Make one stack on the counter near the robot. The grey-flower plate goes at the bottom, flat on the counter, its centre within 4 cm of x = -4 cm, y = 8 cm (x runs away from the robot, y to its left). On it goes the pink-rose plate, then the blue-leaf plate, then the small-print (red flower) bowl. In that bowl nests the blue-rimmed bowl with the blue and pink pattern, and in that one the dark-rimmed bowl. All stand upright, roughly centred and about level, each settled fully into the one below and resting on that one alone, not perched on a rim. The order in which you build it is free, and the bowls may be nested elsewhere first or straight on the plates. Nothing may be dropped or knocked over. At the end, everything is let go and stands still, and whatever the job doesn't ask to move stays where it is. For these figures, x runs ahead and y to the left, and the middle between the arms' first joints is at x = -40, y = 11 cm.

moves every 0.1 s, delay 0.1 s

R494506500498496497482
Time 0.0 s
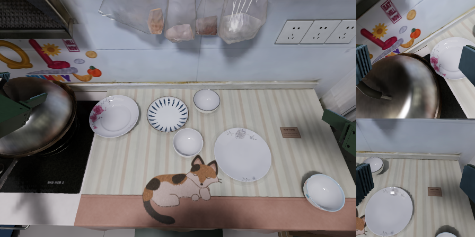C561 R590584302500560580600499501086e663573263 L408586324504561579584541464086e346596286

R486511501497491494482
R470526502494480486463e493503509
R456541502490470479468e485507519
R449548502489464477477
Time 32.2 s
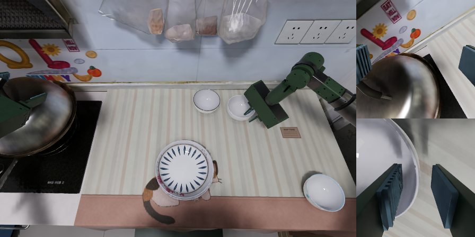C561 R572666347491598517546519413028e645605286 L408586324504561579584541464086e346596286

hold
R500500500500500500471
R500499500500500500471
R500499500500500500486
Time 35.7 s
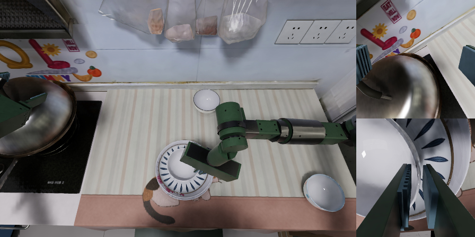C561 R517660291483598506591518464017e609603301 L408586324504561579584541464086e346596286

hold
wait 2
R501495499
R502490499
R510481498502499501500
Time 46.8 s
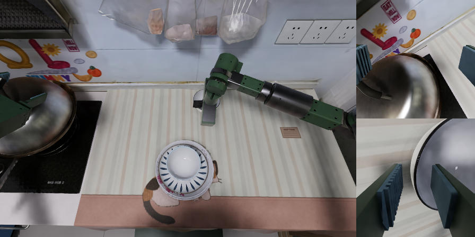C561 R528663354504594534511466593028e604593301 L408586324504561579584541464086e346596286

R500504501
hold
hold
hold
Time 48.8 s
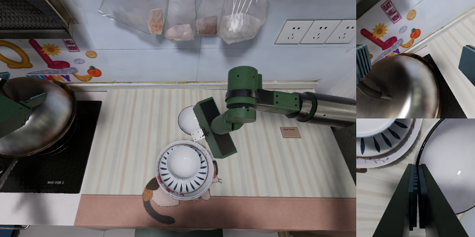C561 R519640311484594529454467582002e612579297 L408586324504561579584541464086e346596286

R489489443500477500498e496499501
R489493447500478500498e492502502
R493497462500485500498
R496500476500491500498
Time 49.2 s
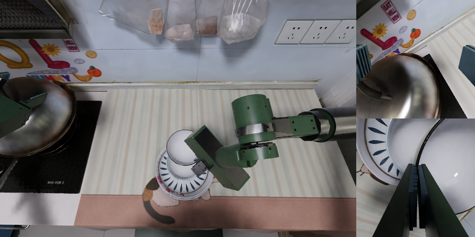C561 R515636290476594523431467565002e611578297 L408586324504561579584541464086e346596286

R498501489500495501498
R499500497
hold
hold
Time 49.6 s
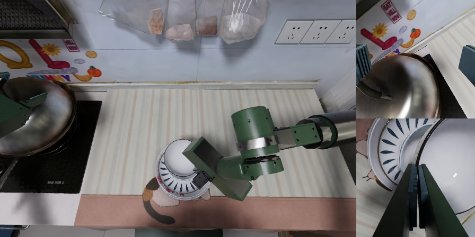C561 R514637287475594522429467562002e610578297 L408586324504561579584541464086e346596286

hold
R501504502498500499498
R501508503496500498498
R501516502497500498498
R501522501498500499498
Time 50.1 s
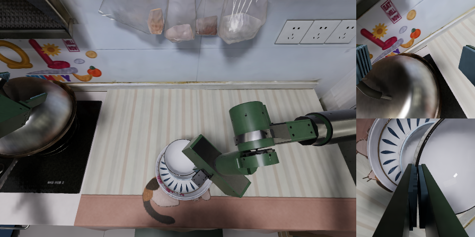C561 R514640288476595519429470563002e610581298 L408586324504561579584541464086e346596286

R501522501
R500520500
R500517500
R500515500
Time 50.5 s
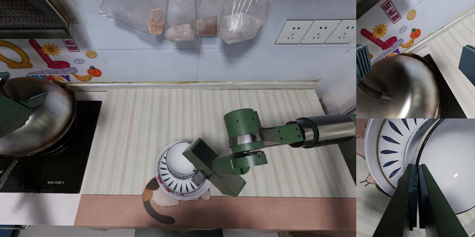C561 R515648288477596518428471563002e610586299 L408586324504561579584541464086e346596286

R500510500
R500506499
R500503500500500500522
R500500500500501500522
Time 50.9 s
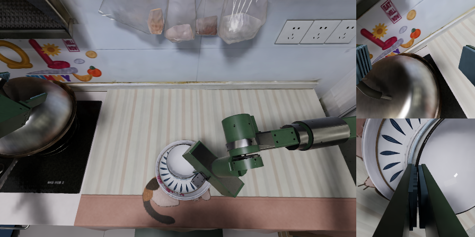C561 R515651288477596518428471563007e610588299 L408586324504561579584541464086e346596286

R500499500500500500511
hold
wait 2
R501495499
R502490498
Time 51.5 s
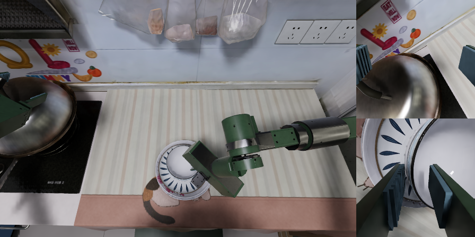C561 R515651288477596518429471564023e611587299 L408586324504561579584541464086e346596286

R506479497500500500511
R509469496500500500511
R523464497500500500540
R535463499500500500540
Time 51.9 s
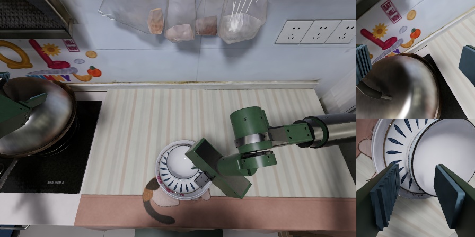C561 R519640286476596517428471563049e617582296 L408586324504561579584541464086e346596286

R550473500500501500535
R559483500500501500515
R549491500
R535495500
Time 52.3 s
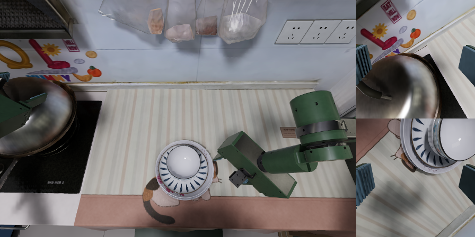C561 R541631286477596517429471564084e634579289 L408586324504561579584541464086e346596286

R517498500
R505500501e503505499
Re498504502
hold
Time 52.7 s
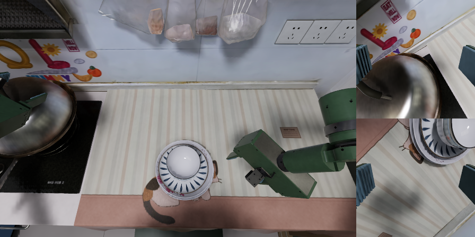C561 R544630286476596517429471564084e641580285 L408586324504561579584541464086e346596286

hold
hold
hold
hold
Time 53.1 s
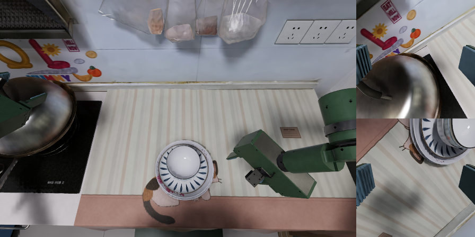C561 R544630286476596517429471564084e641581286 L408586324504561579584541464086e346596286

hold
hold
hold
hold
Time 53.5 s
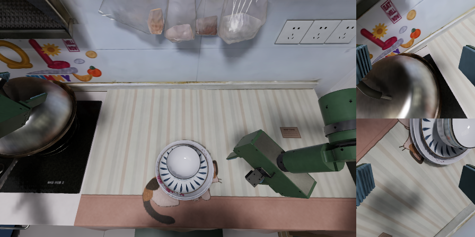C561 R544630286476596517429471564084e641581286 L408586324504561579584541464086e346596286

hold
hold
hold
hold
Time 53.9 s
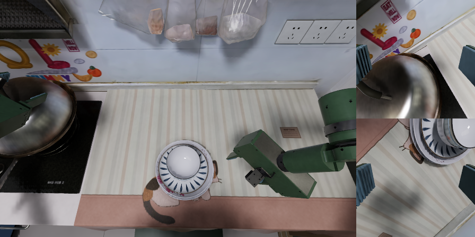C561 R544630286476596517429471564084e641581286 L408586324504561579584541464086e346596286

done
